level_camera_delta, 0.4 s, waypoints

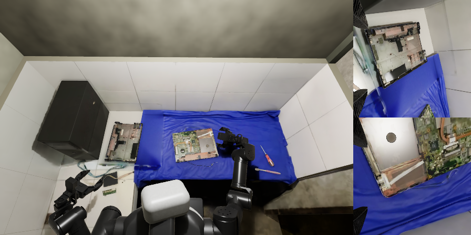R 308 1242 492, -37 82 45, 24 -38 89, 92. L -490 1102 197, 31 59 75, 92 2 -40, 92. Camera 1343, 0 88 47, 100 0 0

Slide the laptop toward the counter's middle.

R520539493495476481500
